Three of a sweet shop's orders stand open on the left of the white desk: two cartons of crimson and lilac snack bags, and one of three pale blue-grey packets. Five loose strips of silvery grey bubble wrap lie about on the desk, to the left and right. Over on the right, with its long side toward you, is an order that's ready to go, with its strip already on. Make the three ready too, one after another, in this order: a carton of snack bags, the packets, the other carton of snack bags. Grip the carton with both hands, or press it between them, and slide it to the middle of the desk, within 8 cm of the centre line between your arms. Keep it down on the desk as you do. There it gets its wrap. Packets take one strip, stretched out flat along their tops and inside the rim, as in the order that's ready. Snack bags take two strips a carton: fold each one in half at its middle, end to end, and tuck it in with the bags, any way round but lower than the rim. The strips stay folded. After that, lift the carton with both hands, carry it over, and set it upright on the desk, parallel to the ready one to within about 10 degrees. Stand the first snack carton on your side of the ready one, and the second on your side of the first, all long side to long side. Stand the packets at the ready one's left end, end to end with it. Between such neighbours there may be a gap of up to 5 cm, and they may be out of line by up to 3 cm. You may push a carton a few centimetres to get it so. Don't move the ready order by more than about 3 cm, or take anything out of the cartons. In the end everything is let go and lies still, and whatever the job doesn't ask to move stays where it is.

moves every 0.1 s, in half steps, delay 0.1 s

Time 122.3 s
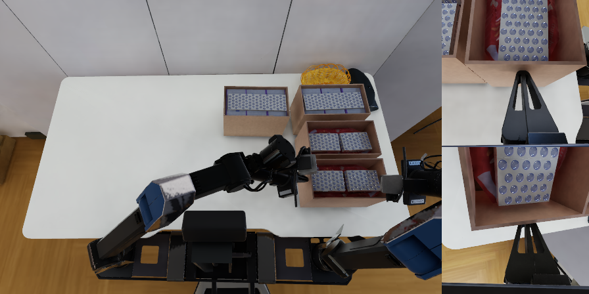C567 R609679305475591532497466594000 L557681305581559501502499400000

R492542496498500510500 L526518494505502491500
R482530494496500511500 L516508492504502492500
R489514493498500510500 L502508493500502497500
R498506494498500507500 L495508494
R503504497498500504500 L491508495498500501500
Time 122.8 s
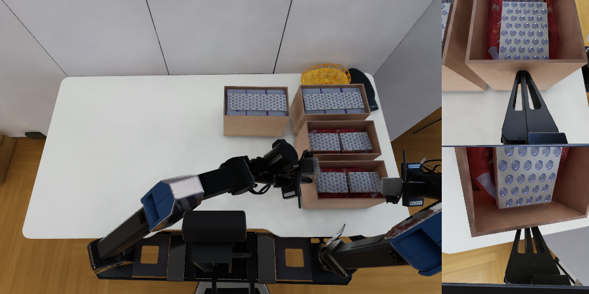C567 R612685306475591534498465594000 L560684305583556502502501400000

R508502501498500501500 L489508496
R511502501 L486502499
R516502500 L483496498
R517502499 L483496498
R517504499 L484496500
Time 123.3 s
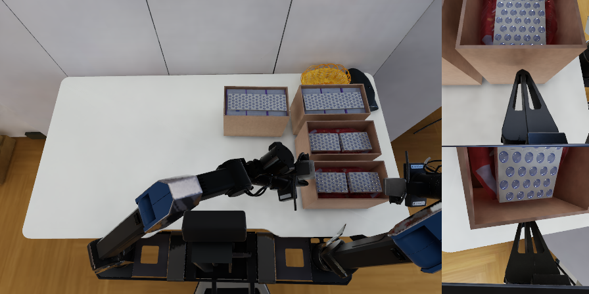C567 R613685305474591533498465594000 L557686304582557501501500400000

R511504501 L490498500
R506504501 L496498501
hold
hold
hold
